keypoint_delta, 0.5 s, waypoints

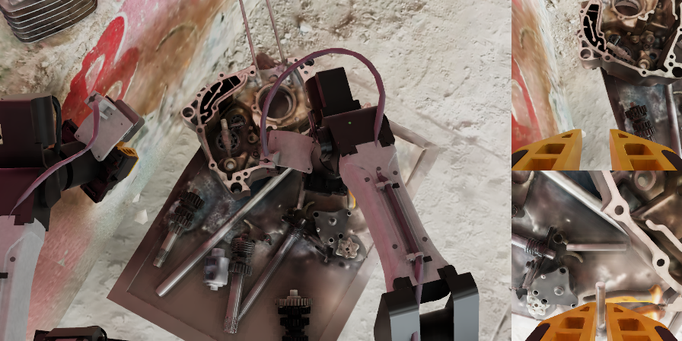R 97 954 277, -12 99 9, 17 -6 98, 5. L -192 863 286, 46 76 47, 71 0 -70, 17. Camera 1083, 0 96 28, 100 0 0

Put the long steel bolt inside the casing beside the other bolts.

R409493575469494519467492510 L500500500503500497497500503
